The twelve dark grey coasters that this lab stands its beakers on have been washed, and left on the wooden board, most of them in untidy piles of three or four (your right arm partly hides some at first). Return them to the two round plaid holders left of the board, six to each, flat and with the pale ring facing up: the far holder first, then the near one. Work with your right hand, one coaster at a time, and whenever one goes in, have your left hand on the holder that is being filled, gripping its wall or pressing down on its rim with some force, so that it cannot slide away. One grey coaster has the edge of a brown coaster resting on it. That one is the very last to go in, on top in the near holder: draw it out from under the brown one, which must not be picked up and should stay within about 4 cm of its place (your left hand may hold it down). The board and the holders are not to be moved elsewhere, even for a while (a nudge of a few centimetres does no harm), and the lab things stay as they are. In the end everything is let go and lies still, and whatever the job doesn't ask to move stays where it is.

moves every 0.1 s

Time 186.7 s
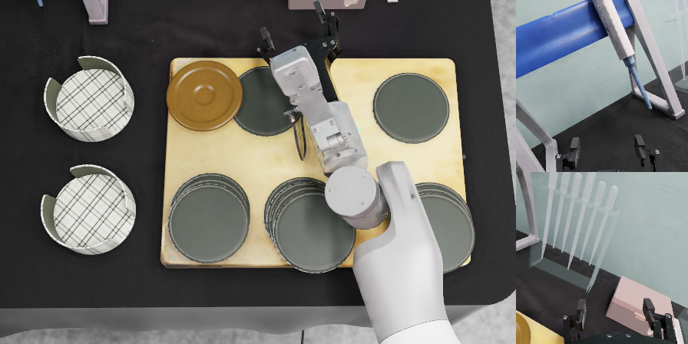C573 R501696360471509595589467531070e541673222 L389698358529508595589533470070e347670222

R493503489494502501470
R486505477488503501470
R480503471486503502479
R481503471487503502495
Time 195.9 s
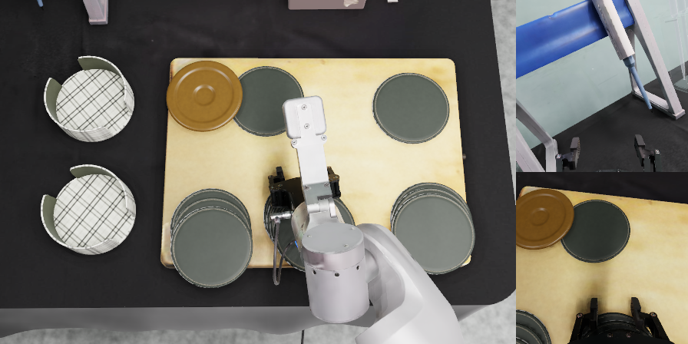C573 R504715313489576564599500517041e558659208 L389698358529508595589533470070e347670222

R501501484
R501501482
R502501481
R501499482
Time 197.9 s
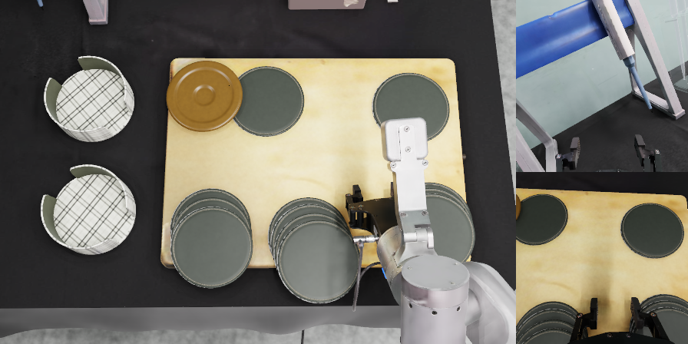C573 R529708306494577564600500508041e570635197 L389698358529508595589533470070e347670222

R531500513500504499500
R518500507
R516500507500502500500
R517501507
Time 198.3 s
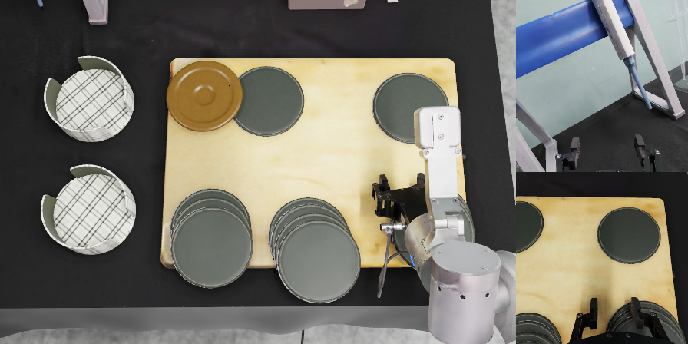C573 R538708309497577564600500505041e570635197 L389698358529508595589533470070e347670222

R520500508500502500500
R512499505
R508502503
R508502504500501500500
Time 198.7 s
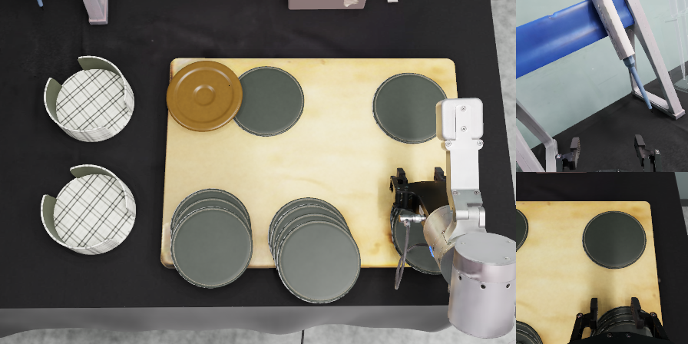C573 R543708311498577564600500503041e570634197 L389698358529508595589533470070e347670222

R509502504
R507501504
R507501503500501500500
R507501503
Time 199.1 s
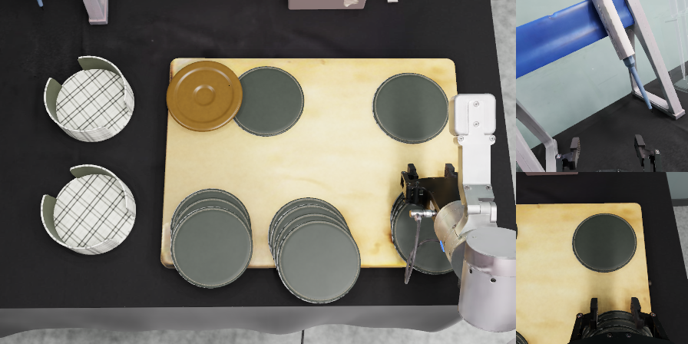C573 R546709312499577564600500502041e570634198 L389698358529508595589533470070e347670222

R506502503
R504502502
R502501501
hold
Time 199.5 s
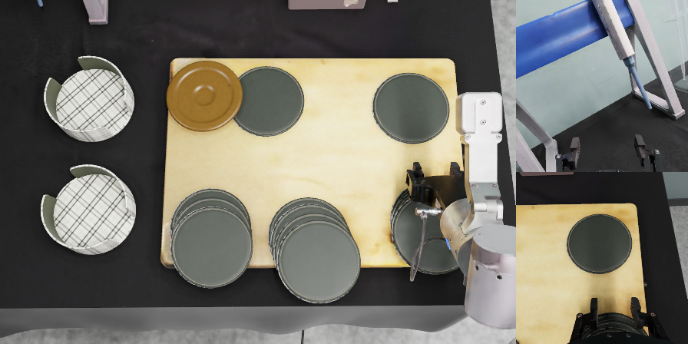C573 R548709313499577564600500501041e570634199 L389698358529508595589533470070e347670222

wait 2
R499507500
R498513500
R499514499
R500510500
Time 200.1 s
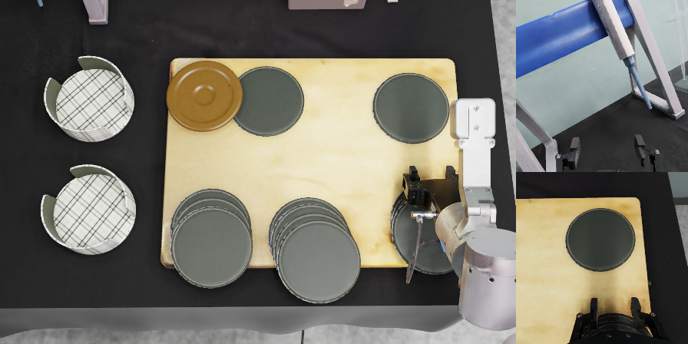C573 R547713313499577564600500502041e570634200 L389698358529508595589533470070e347670222

R500506500
R499505499
R500503498
R500502496
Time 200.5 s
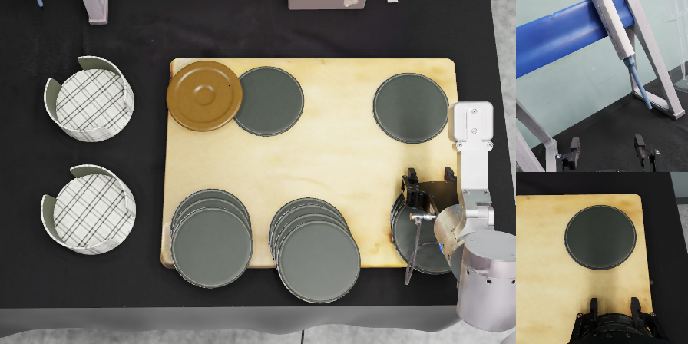C573 R548715312499577564600500502041e570635200 L389698358529508595589533470070e347670222

R500501492
R499501489
R498501487
R498502486
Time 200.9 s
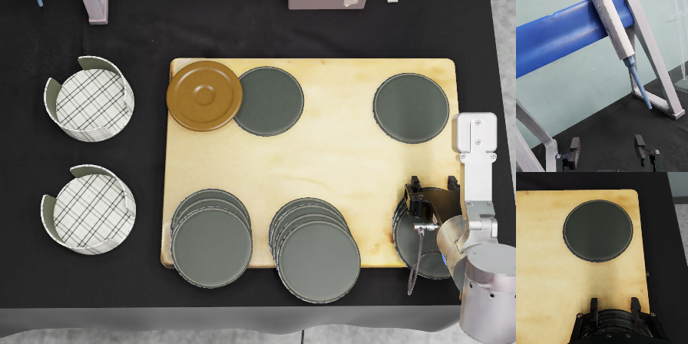C573 R548715309500576565600499501041e570634196 L389698358529508595589533470070e347670222

R498499486
R498496487
R498495486
R498495484
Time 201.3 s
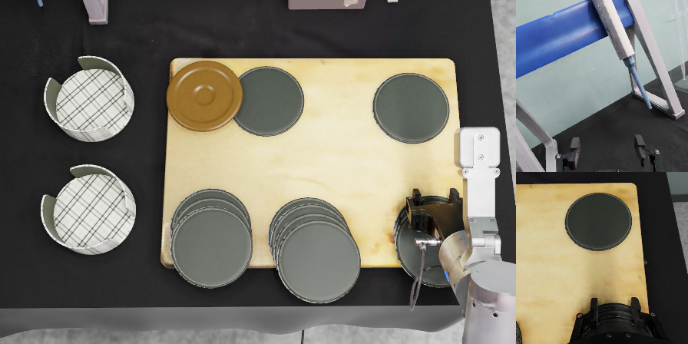C573 R548713304499576565600499502041e569634191 L389698358529508595589533470070e347670222

R498495483
R498495483
R490487486503496497479 L504502497495504500460
R482480488506492493479 L508503495490508501460
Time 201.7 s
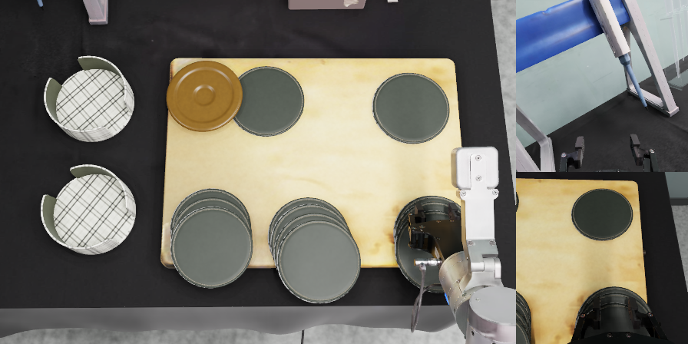C573 R546709299500575567600495505029e566634183 L391699357533514593588531464049e346669222

R475483488508489492486 L509501494488509502460
R473489487509488491500 L509499495488509502460
R471495485508488490500 L510500494488510502471
R470498484508488490500 L509500495489510503487
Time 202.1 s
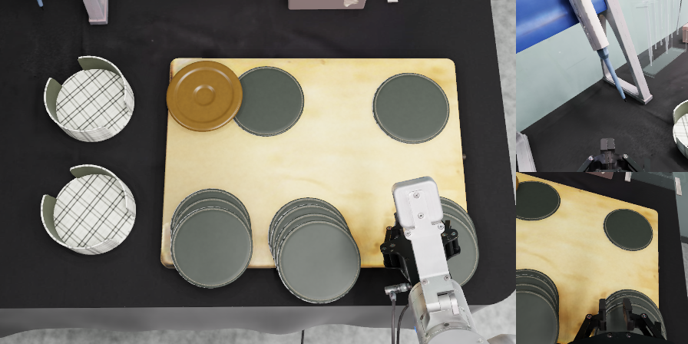C573 R536704295499565576595478520021e565630178 L395701354545531584581525447000e340665224

R470500484508488489500 L509501495489509503500
R471502484507488489500 L510500495488509504500
R469502484507488489500 L510500494488509504500
R470502485508489488500 L510499495489509505500
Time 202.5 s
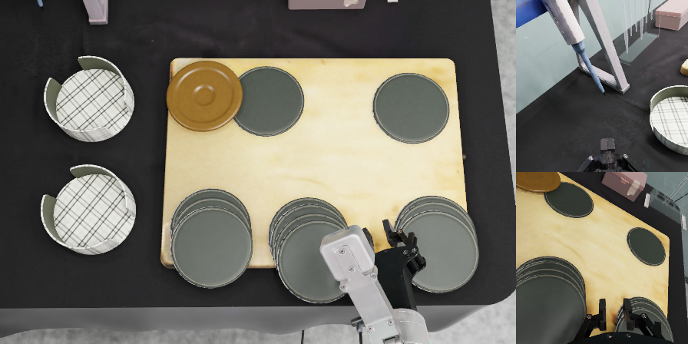C573 R526703291497555583585457531021e566627178 L399702351553548570572519433000e337661230

R469503484507489488500e503502508 L510501495489509506500
R469502485507489488500e503506509 L510501495490509506500
R470500486508491487500 L509501495490508506500
R470500486508491487500 L508502495489508507500
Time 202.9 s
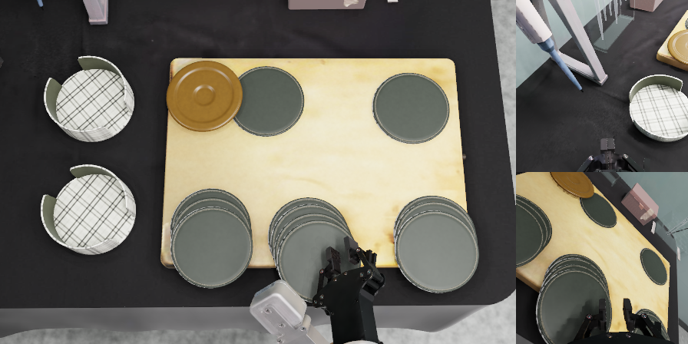C573 R515704285495546589569437536021e567630182 L403704347556563554561513422000e337657238

R469500487507490487500 L509501496490509508500
R470500487507491486500 L510501496490509508500
R472501487507492486500 L511501495490508509500
R472501487507493486500 L511501495491508509500
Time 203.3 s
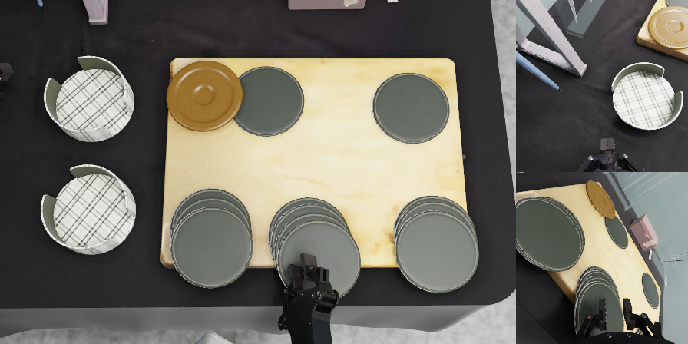C573 R503703280492538592548421537021e565637183 L406705344552577537550507414000e339652248

R472501487507493485500 L512501495492508510500
R472501487507493486500 L511502495492508510500
R471503486506493486500 L512501495492509510500
R471504486506494485500 L510502495492508511500
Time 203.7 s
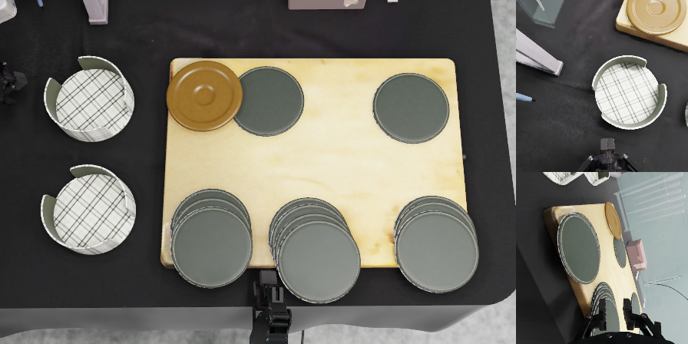C573 R491703275489530595524408532021e561646182 L410707341544587521539503408000e343647257

R473506488505495486500 L510501496494507511500
R477507490504495488500 L509501497495506510500
R481506492503496490500 L507501497496505508500
R489504495502498495500 L504500499498503504500
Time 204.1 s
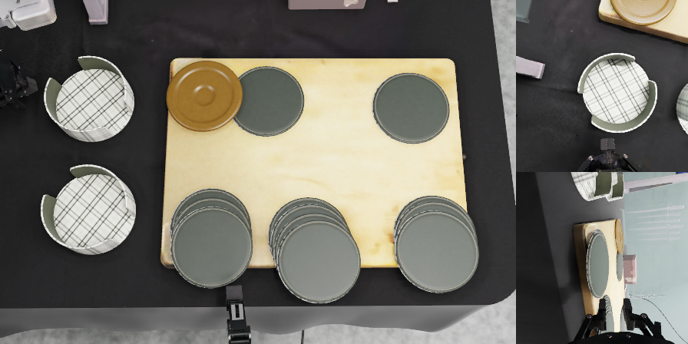C573 R483705271488527596507404528021e556653182 L413707339534593512531501405000e348642265

R493505497501499497500 L503500499499503503500
R494506497501499496500 L503501498498503504500e503487510
R493507497501499496500 L505501498498503504500e504486511
R494507498501499497500e491506491 L501500500499502505500
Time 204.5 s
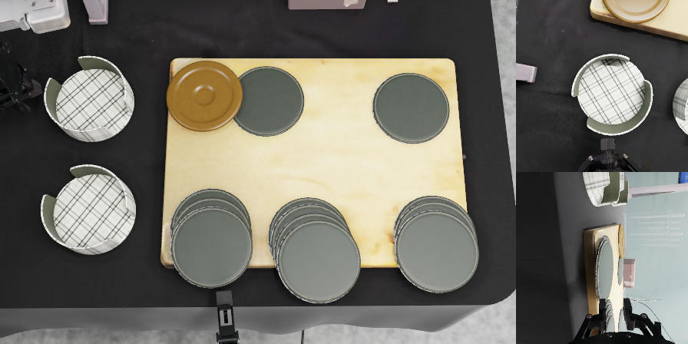C573 R480707270487526596501403526021e554655182 L414708339530595509528500404000e350638268

R495506498500500497500e491505490 L501501499499501504500
R497507497500500497500 L502501499499502503500
R496505498 L502501499499502503500
R496505498500500498500 L502500499499502503500
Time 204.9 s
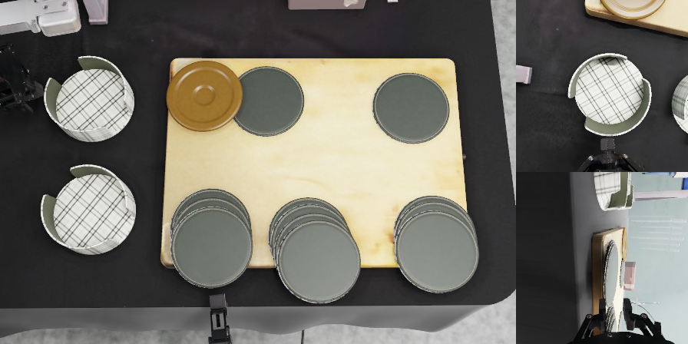C573 R478710269487526596497403526021e552657180 L415708338526596507525500403000e351637270

R498502499 Le501491505
Re497500494 Le499492503
Re497499494 L498500502
L498500501
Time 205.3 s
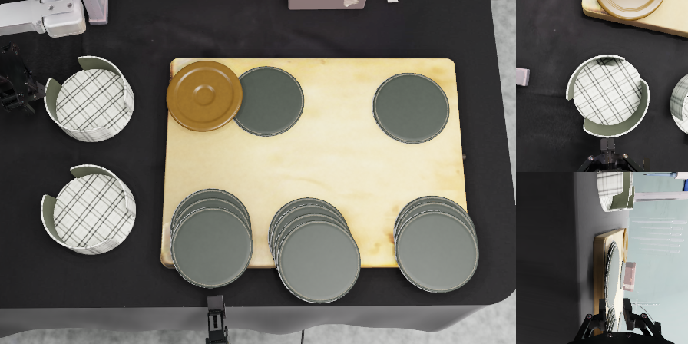C573 R478710269487526596496403526021e551657179 L415708338525597506525500403000e352635271

hold
hold
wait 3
R500505506 L498504502
R500509512 L496508505
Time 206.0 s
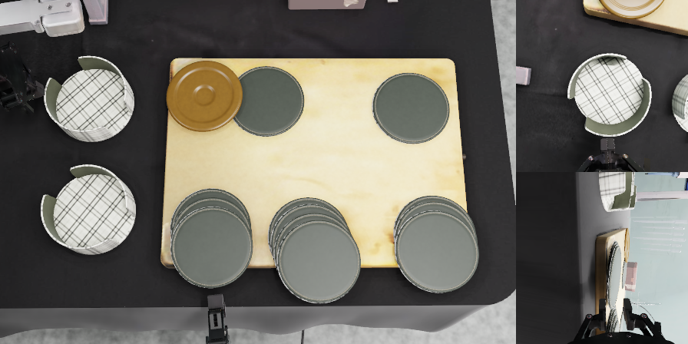C573 R478712270488527596497404526021e550658179 L415709339525597506525500403000e352635271

R499507517 L497510503
R498503519 L500510500
R498500515 L501508499
R499499511e495504498 L501507499
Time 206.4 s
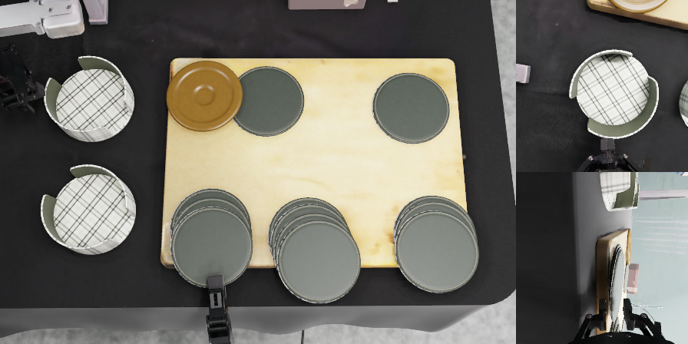C573 R477713276488526596496404526021e549661181 L414712339525597506525500403000e353636271

R499496506e497500496 L501506499
R501493503 L501505499e499495502
R499488503 L501504500e499494502
R500486504 L498503501
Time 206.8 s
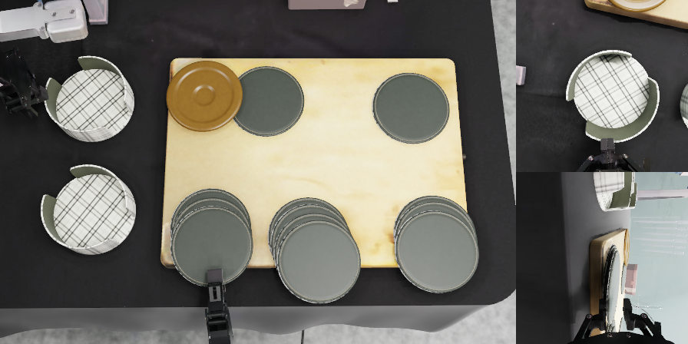C573 R477711278488527596496404526021e548661180 L415713339525597506525500403000e353635272

R499487505501499500479 L499502500
R498489505501499500479 L500503499
R498487505501500501489e499499496 L500503499
R499484504e499498494 L500503498
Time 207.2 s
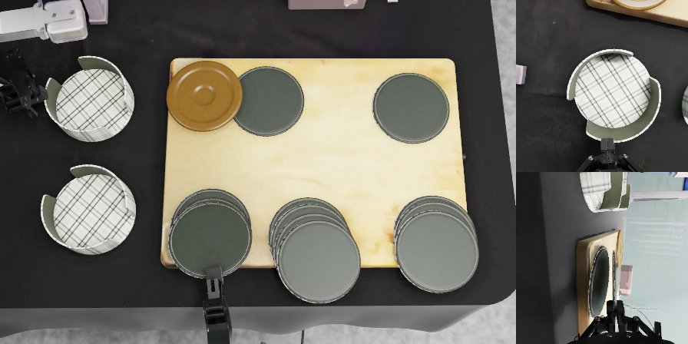C573 R477707279487526596496403526004e549661182 L414714339525597506525500403000e353635272

R492487514500496501500 L500503499
R483491524499492500500 L499504498
R480490532500490499498 L499504498
R479490531500489500498 L499504498
